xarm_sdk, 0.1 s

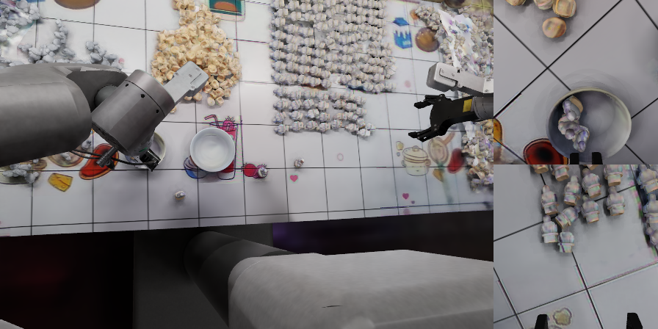R 331 -402 103, 6 16 -99, 94 -34 0, 68. L 259 223 59, 0 0 -100, -65 -76 0, 11. Camera 146 212 699, 13 -30 -94, -5 -95 30
right.set_servo_cartesian([330.7, -402.2, 103.1, 179.8, -9.7, 70.1])
right.set_gripper_position(831)
left.set_servo_cartesian([258.6, 222.5, 59.2, -179.9, -0.2, -40.8])
left.set_gripper_position(132)

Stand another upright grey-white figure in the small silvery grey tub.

right.set_servo_cartesian([330.7, -402.2, 103.1, 179.7, -9.6, 70.0])
right.set_gripper_position(848)
left.set_servo_cartesian([259.5, 201.3, 63.1, -180.1, -0.8, -45.3])
left.set_gripper_position(291)
